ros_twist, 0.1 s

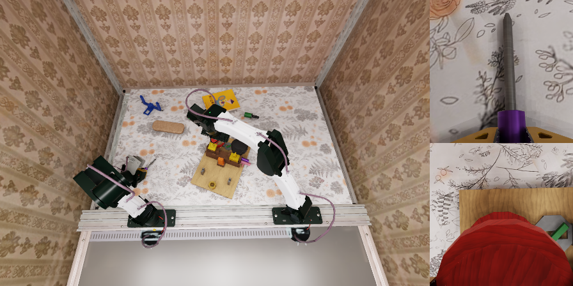R 347 19 127, 37 -15 -92, -38 -93 0, 68. L 219 378 15, 57 -44 -69, -60 -80 1, 13. Camera -169 16 958, 49 2 -87, -1 -100 -3

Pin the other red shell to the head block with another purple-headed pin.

right_twist: {linear: {x: 0.000, y: 0.000, z: 0.000}, angular: {x: 0.00, y: 0.00, z: 0.00}}
right_gripper: {position: 0.027}
left_twist: {linear: {x: -0.001, y: 0.001, z: 0.017}, angular: {x: 0.00, y: 0.00, z: 0.00}}
left_gripper: {position: 0.000}
